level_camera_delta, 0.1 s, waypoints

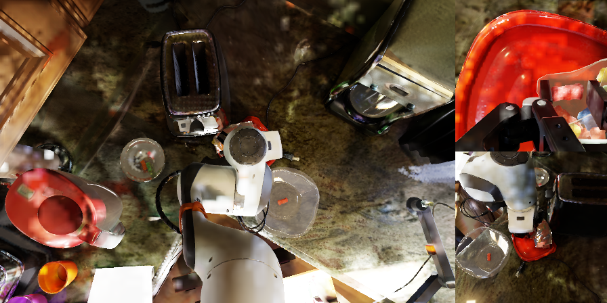R 34 967 133, -2 99 10, -80 -8 60, 35. Camera 996, 0 99 14, 100 0 0

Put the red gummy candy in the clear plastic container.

R499500500500499500497
